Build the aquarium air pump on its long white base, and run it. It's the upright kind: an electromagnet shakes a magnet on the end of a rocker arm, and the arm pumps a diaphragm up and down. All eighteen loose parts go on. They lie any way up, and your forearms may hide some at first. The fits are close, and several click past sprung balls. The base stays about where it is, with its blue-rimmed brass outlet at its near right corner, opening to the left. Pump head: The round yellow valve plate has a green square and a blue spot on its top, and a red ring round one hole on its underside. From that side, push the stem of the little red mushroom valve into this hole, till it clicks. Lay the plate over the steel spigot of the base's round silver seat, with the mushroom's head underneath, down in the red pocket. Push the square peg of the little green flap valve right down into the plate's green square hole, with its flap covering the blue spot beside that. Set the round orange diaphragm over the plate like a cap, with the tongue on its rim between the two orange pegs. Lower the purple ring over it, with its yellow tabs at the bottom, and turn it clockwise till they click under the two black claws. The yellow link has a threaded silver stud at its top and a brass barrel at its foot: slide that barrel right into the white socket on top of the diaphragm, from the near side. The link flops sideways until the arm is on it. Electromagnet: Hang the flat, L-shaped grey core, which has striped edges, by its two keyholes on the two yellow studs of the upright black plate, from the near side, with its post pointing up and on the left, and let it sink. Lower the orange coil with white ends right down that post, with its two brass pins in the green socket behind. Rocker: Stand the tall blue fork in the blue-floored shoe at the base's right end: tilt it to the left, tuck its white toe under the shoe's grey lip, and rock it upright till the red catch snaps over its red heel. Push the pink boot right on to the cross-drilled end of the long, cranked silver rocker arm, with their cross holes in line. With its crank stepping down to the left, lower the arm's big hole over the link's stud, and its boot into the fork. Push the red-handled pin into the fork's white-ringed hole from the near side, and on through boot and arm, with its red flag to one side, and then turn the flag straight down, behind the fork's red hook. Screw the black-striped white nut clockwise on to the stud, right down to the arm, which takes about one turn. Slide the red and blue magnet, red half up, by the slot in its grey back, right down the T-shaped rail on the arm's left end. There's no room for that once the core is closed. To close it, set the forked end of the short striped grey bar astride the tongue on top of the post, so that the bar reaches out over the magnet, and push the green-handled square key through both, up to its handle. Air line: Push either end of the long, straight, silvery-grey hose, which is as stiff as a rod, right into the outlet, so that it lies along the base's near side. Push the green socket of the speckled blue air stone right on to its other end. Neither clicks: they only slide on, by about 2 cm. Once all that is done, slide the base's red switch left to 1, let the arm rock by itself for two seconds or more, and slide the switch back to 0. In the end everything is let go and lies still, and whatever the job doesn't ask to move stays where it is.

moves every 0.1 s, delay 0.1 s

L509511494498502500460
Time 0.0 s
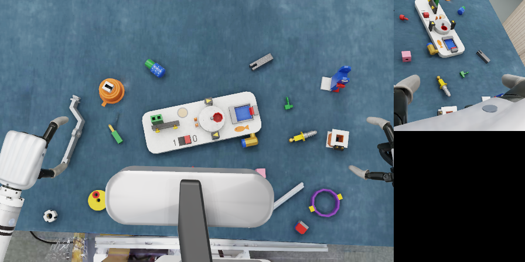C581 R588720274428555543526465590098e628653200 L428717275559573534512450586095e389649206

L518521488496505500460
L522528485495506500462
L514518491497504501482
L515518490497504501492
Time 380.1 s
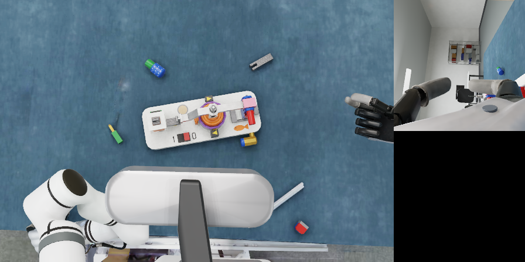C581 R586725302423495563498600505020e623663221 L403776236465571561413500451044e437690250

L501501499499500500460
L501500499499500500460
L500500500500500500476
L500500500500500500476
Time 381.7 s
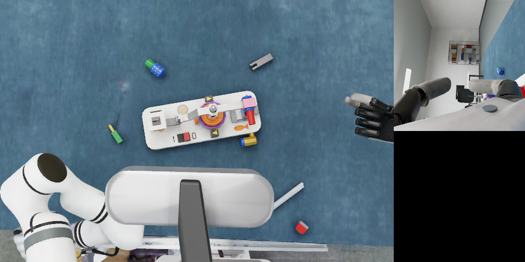C581 R586725302423495563498600505020e623663221 L403753235465571561413500450029e431675256

L500490502
hold
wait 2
L503501505500502499490e502499501
L509502517500505498490e508496504
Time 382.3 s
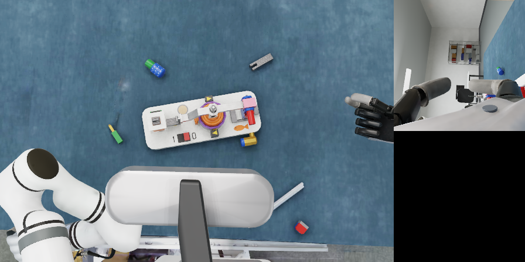C581 R586725302423495563498600505020e623663221 L403747236465571561413500451029e431670257

L519504534501510496490e515492508
L529505550502515495490e522488511
L540503562502519494490e528485512
L552500570502523494490e534482512
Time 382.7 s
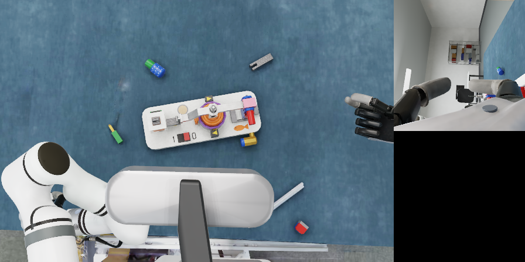C581 R586725302423495563498600505020e623663221 L413749251480573565406505467029e437666260

L564494574503527494490e539479511
L575488574503530495490e543477508
L583482569503531497490e546476504
L590476562503532498490e547475500
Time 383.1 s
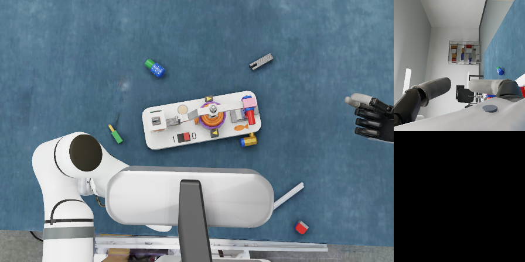C581 R586725302423495563498600505021e623663221 L440746279513573567401511506029e453658263

L594472551503532500490e546476495
L594468541504531501490e544477492
L590466530504529503490e541478488
L583467520504526504490e537480486
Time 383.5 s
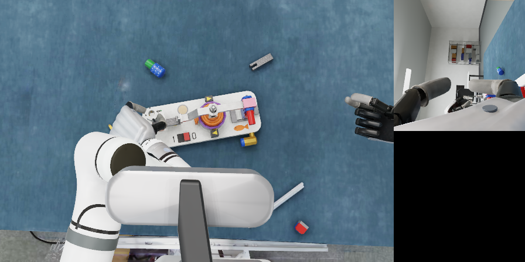C581 R586725302423495563498600505021e623663221 L482732298543572555416508554029e472647260

L574469511504522503490e532484486
L560474504503518503490e525487487
L544481501503514503490e518491489
L526488500502508501490e511495493
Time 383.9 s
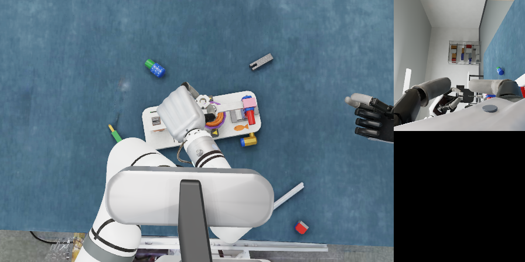C581 R586725302423495563498600505021e623663221 L507722300553572546434501575029e482642255

L511496500501503500490e504498497
L502499500
hold
hold
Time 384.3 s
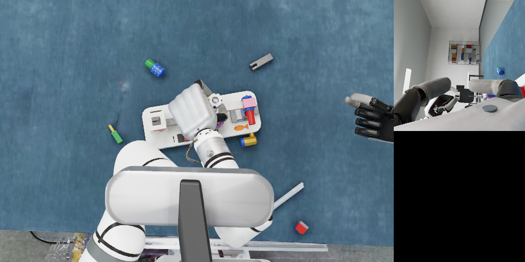C581 R586725302423495563498600505021e623663221 L510721300554571545436501577029e485641254

hold
L500510500
L500518500
L499521500
L499512501
L499509500
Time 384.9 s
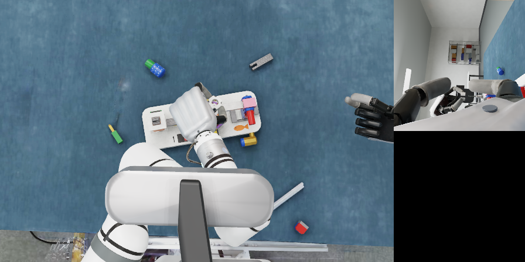C581 R586725302423495563498600505021e623663221 L510726300554571545436500577029e486645254

L500509501
L500511500
L500509500
L499509500
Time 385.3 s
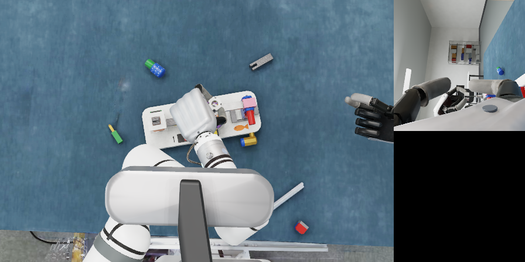C581 R586725302423495563498600505021e623663221 L510730300554571545436500577029e487648254

L499508501
L499508501
L500506501
L500503500
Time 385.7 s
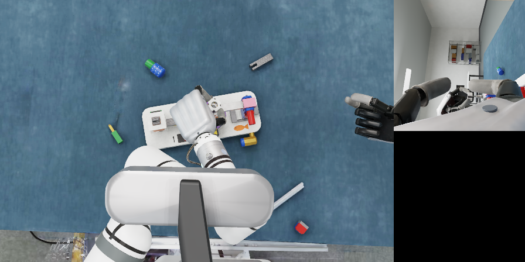C581 R586725302423495563498600505021e623663221 L510733300554571545436500577029e487650254

hold
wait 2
L499505501
L499509502500499501490
L499511501
